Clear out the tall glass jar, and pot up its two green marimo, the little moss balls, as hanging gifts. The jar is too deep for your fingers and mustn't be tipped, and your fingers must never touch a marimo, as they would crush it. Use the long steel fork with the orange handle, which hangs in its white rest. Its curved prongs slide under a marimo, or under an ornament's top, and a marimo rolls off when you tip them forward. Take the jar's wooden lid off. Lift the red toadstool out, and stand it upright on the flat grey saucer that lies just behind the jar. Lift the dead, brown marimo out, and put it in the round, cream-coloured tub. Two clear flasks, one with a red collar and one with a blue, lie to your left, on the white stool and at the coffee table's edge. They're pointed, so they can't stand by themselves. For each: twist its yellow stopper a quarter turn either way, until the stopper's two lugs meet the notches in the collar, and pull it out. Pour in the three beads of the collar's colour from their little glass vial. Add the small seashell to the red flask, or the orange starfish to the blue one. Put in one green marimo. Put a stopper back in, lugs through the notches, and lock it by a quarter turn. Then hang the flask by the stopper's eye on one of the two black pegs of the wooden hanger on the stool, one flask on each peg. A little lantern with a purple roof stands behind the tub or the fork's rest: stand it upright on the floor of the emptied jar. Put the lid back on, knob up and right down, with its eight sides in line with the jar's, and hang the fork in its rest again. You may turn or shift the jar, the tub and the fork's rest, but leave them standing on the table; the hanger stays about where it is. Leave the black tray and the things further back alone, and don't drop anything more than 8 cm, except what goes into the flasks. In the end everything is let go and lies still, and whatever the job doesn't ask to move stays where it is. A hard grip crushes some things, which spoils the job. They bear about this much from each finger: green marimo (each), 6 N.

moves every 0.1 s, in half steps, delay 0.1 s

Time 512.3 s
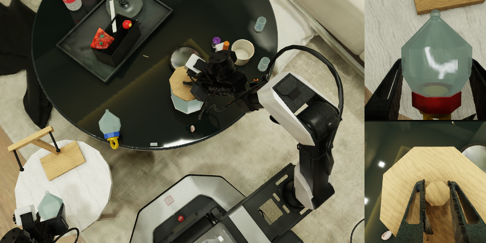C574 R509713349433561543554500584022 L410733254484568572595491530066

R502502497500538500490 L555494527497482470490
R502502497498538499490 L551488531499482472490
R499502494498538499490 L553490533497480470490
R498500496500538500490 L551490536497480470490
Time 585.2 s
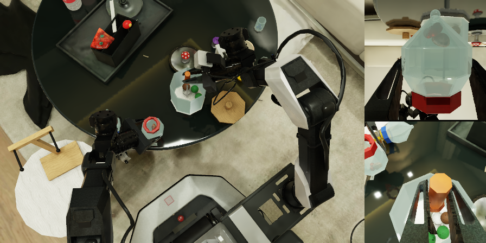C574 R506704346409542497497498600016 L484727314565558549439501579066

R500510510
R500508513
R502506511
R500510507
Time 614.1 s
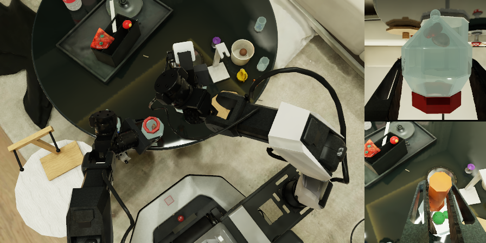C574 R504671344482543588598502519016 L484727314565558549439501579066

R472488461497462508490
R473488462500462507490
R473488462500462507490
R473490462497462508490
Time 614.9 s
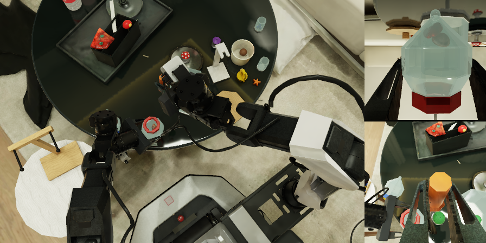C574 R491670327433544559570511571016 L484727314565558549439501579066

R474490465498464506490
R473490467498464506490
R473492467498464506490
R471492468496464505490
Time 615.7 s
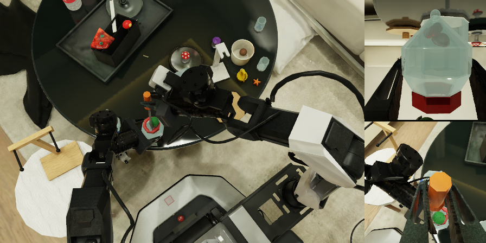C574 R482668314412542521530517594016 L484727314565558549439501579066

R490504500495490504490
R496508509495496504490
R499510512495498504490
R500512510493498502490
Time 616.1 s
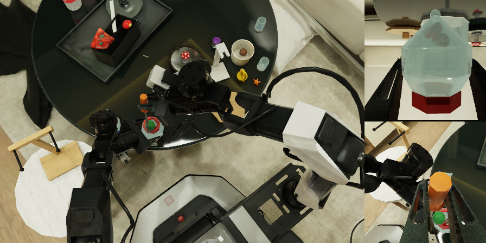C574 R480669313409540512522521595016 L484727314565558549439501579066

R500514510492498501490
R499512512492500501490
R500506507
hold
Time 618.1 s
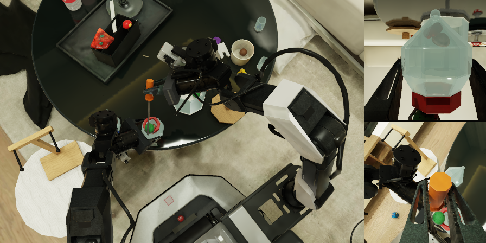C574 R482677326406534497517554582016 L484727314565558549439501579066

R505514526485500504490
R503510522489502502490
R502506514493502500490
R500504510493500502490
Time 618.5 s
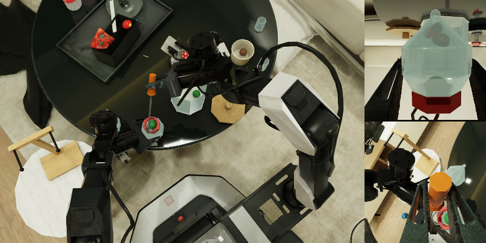C574 R483680330405532495517562577016 L484727314565558549439501579066

R500504513490500503490
R502508517490500503490
R502512517492500501490
R502508511
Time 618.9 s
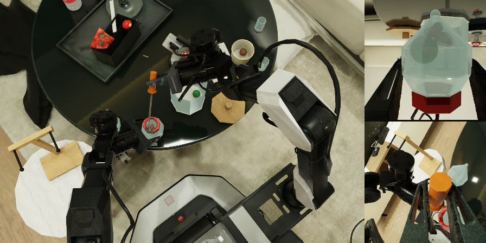C574 R483681332405530492515567573016 L484727314565558549439501579066

R499502504
hold
hold
hold
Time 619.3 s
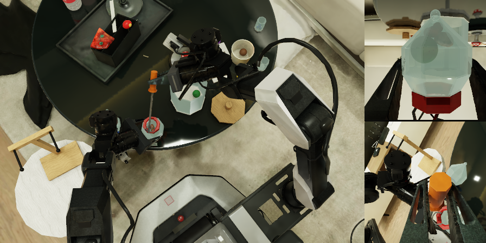C574 R484682333405530492516568572016 L484727314565558549439501579066

R499496502
hold
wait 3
R519480494498502499490
R540460490501504498490
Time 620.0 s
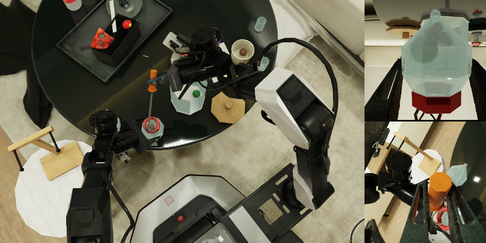C574 R484681333405530492516568572016 L484727314565558549439501579066

R561456489504506498490
R571464489506506499490
R577482491505508496490
R578490496506510495490
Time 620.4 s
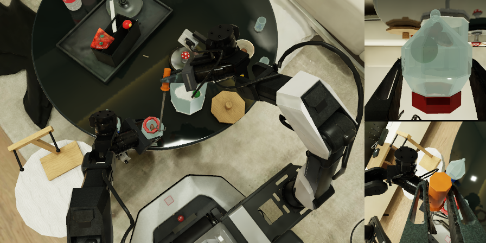C574 R494675331405531496519566572016 L484727314565558549439501579066

R579494502508514493490
R579498505508516493490
R579504512512518491490
R578508516513520490490
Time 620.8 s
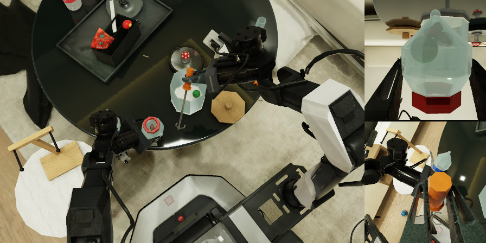C574 R507675332406535504526563573016 L484727314565558549439501579066

R574514521512524487490
R572520524515526486490
R565526529516528485490
R562530534518530483490
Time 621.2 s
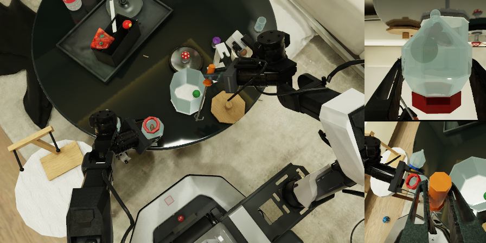C574 R522678337413542524545551573016 L484727314565558549439501579066

R554532538519530484490
R550536540519532484490
R543540540518532483490
R538542539518530483490
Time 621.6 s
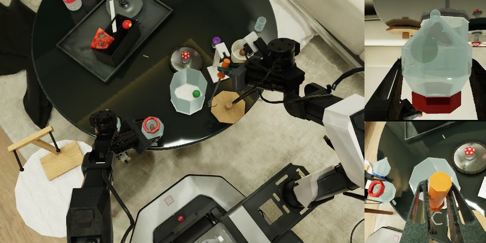C574 R532684345426546548565536567016 L484727314565558549439501579066

R531544541519528482490
R526552542516530482490
R517554543516530482490
R514556541513526482490
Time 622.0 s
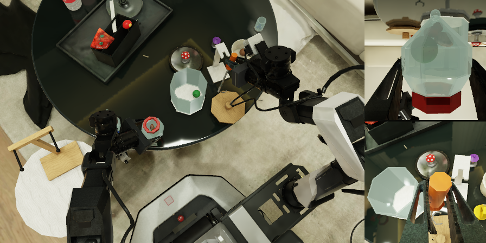C574 R539691355444545570582518554016 L484727314565558549439501579066

R506542525507516488490
R502538521504512491490
R500530523507512490490
R500532523507512490490
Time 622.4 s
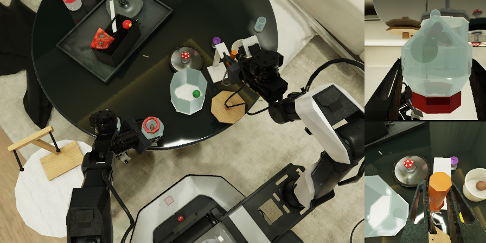C574 R541697361458543580590509543016 L484727314565558549439501579066

R500532517504510491490
R499524512502506494490
R498518509501504496490
R499512512502504497490
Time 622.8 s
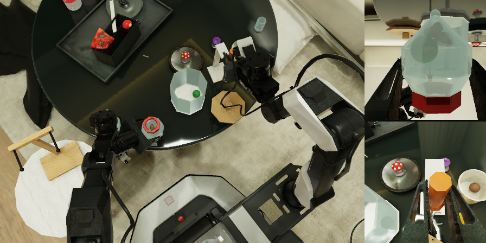C574 R541702365465543583593504538016 L484727314565558549439501579066

R498510513
R495510514502504497490
R498510513
R494506511
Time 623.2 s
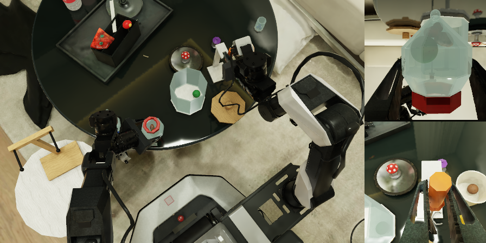C574 R541703367467542585594502535016 L484727314565558549439501579066

R498504506
hold
hold
hold
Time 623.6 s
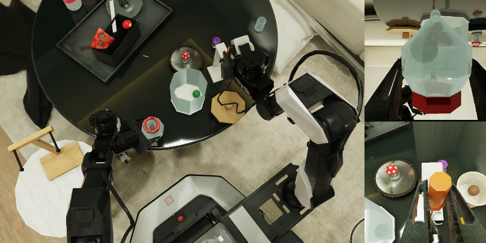C574 R540704368468542585594502535016 L484727314565558549439501579066

R496500509
R491502516501500498490
R490502520
R493504520
R494504518
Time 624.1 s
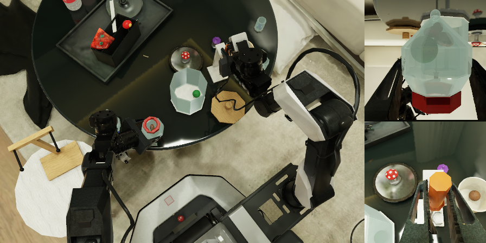C574 R539703371467541585594501535016 L484727314565558549439501579066

R495504516
R496504515
R499502512
R500504507
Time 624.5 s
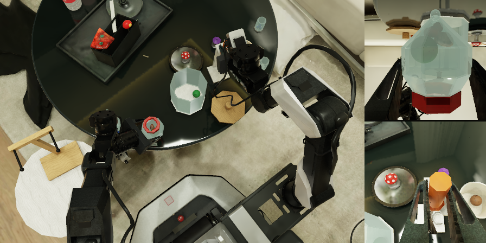C574 R537704374468541585594501535016 L484727314565558549439501579066

R500508503
R502508501500500500525
R500506500500500500525
R501504498500500500520
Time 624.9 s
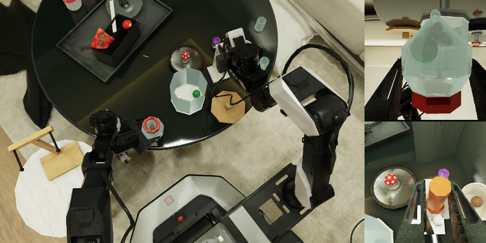C574 R537704375468541585594501535028 L484727314565558549439501579066

R501506498
R502506497
R502506497
R501504498
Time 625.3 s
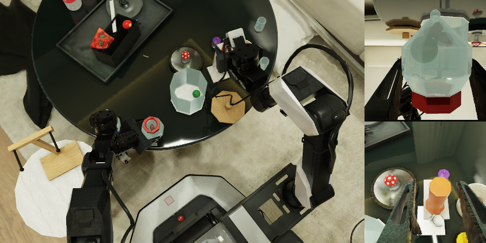C574 R537705375468541585594501535040 L484727314565558549439501579066

hold
hold
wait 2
R510490477 L500504500504496508490
R519480454498500499500 L500506500506492515490
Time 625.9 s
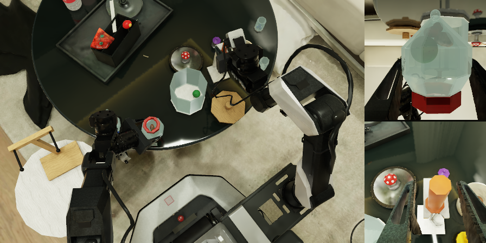C574 R537705374468541585594501535040 L484728315565558550439500579066

R531490446489500494490 L503504500508490519490
R536502449480500493490 L510502497510492517490
R540524460473500489494 L508502499510492517490
R543534470468500489500 L504502498507492518490
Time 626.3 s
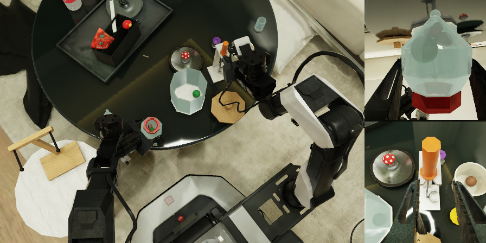C574 R543706365469551580593500536031 L483729315553562558434488574066

R540538483467500487500 L504504498507492518490
R537538491468500489500 L506504499508492519490
R533538500468500489500 L506502499508492519490
R533542503467500487500 L507504498510492517490
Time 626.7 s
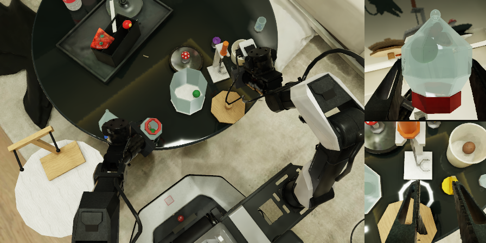C574 R550714361474568568593500536031 L482730315542565563431478569066

R528544509467500487500 L506500499507496510490
R528544513467500487500 L507498498
R523544520470500487500 L503498500
R518538523473500489500 L502496501
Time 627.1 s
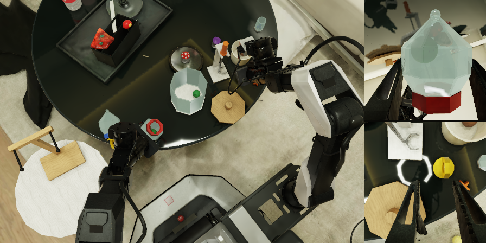C574 R556722361480584550593500537031 L483731315535566567431470566066

R512532521477500490500 L502496501
R508524519482500494500 L502496501
R505520516486500495500 L503496502
R505516516490500497500
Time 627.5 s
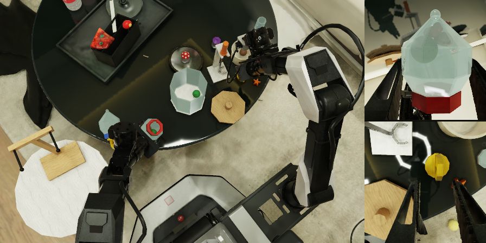C574 R558729365486593534593500538031 L483731315535566567431470566066

R503514512492500497500
R503512512492500497500
R503512512491498496500
R505512514491500496500
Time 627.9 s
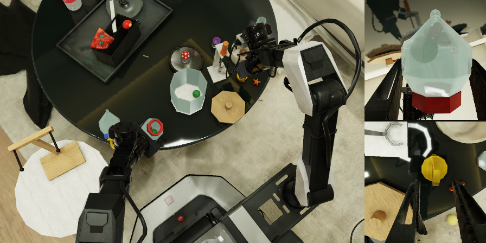C574 R559732366488595528592500538031 L483731315535565567431470566066

R503508510
R501504506
hold
hold
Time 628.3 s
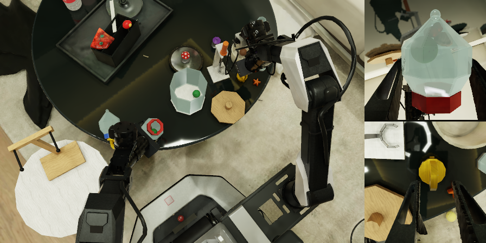C574 R559733368490596525592500538031 L483730315535565567431470566066

hold
R499524504
R496550505500502500500
R497554500
R500544493
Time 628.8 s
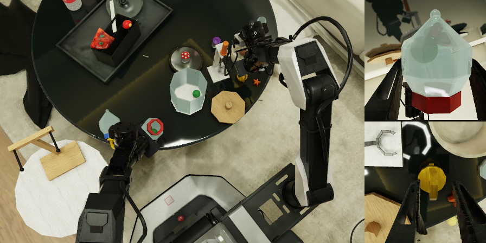C574 R559738369490596526593500538031 L483730315535565567431470566066

R501524496
R500512500
R500506500500500500469
R498504499500500500469
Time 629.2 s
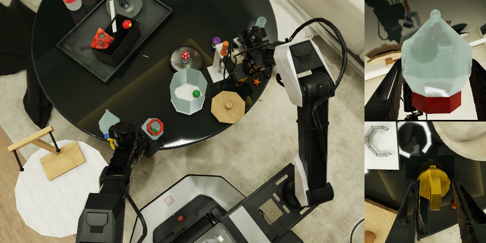C574 R559742369490596525593500537025 L483730315535565567431470566066

R498502499500500500483
R500500497500500500494
R500502497500500500493
R500500497500500500493
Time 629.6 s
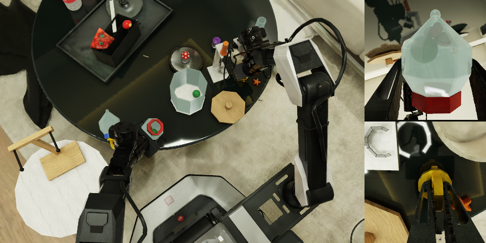C574 R559742369490596525593500537008 L483731315535565567431470566066

R500462490499502502493
R499422482
R493420467504506508493
R485440456509508512493
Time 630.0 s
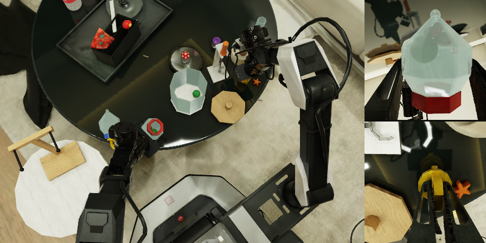C574 R560736365490597523594501535008 L483731315535565567431470566066

R481468433504508511493
R476478429502508511493
R468474433503508512493
R467472437504508511493
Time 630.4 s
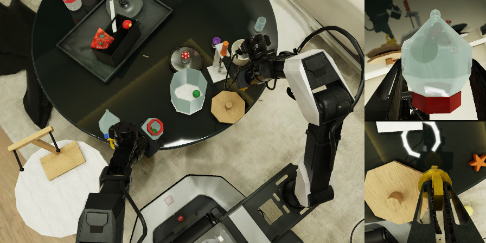C574 R557731355486596526595506529008 L483731315535565567431470566066

R463472437504508511493
R460472440504508511493
R458472443504506511493
R455472443504506511493
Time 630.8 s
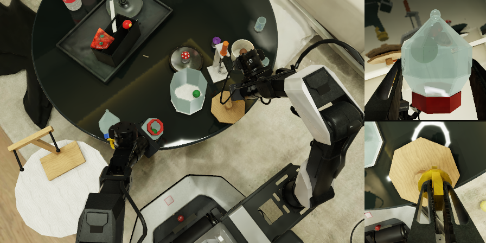C574 R551727343481594528597513522008 L483731315535565567431470566066

R453474447503506510493
R450474447503504510493
R446474452504504511493
R446474452504504508493
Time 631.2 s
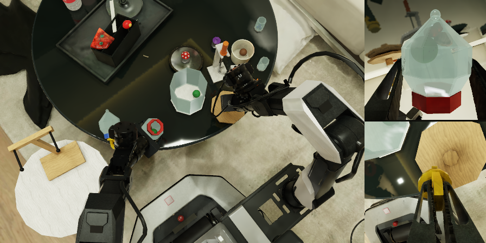C574 R541723332477592530597520515008 L483731315535565567431470566066

R441474455504504508493
R438474456503502510493
R436472462503502510493
R434472465502502507493
